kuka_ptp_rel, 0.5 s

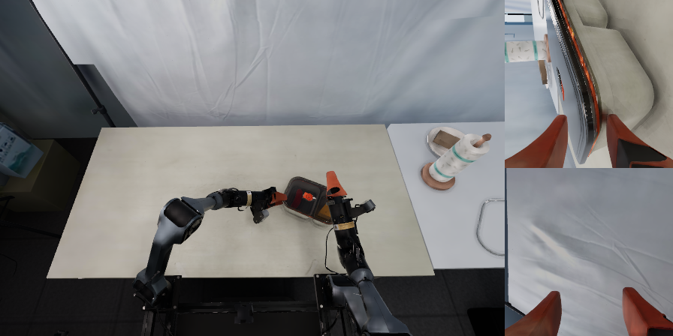R joints 0 54 -10 -12 -58 82, 276 -255 340, 92 18 34, 37 -27 -89, 47. L joints -39 128 -68 63 -50 55, 317 -134 78, 12 -93 -35, -5 34 -94, 30. Camera -89 -26 1020, 50 0 -86, -1 -100 -1

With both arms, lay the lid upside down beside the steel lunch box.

R: PTP_REL {A1 -0.58, A2 0.01, A3 0.00, A4 -0.63, A5 -0.11, A6 0.52}
R: GRIP(47.6)
L: PTP_REL {A1 -0.06, A2 -1.96, A3 -0.29, A4 1.68, A5 1.27, A6 -2.81}
L: GRIP(0.0)
